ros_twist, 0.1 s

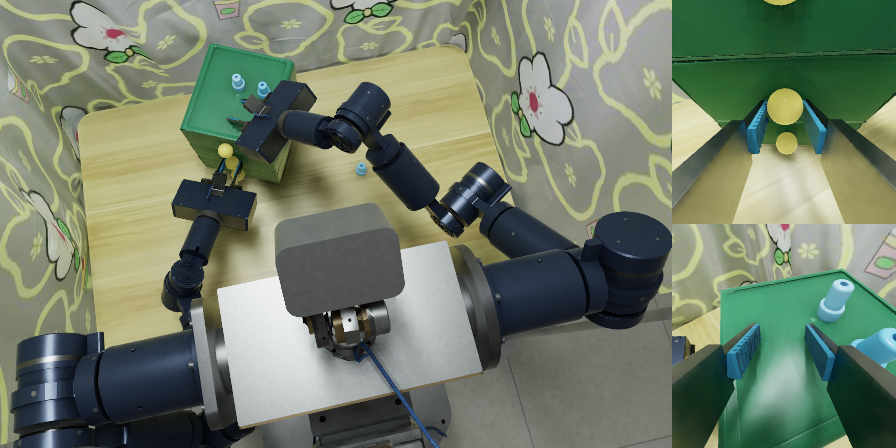R 492 109 247, 58 58 -58, 71 -71 0, 42. L 436 161 116, 84 -34 -42, -39 -92 -4, 31. Camera -36 22 1227, 25 -5 -97, -21 -98 0

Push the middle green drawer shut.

right_twist: {linear: {x: 0.000, y: 0.000, z: 0.000}, angular: {x: 0.00, y: 0.00, z: 0.00}}
right_gripper: {position: 0.042}
left_twist: {linear: {x: 0.000, y: 0.000, z: 0.000}, angular: {x: 0.00, y: 0.00, z: 0.00}}
left_gripper: {position: 0.000}
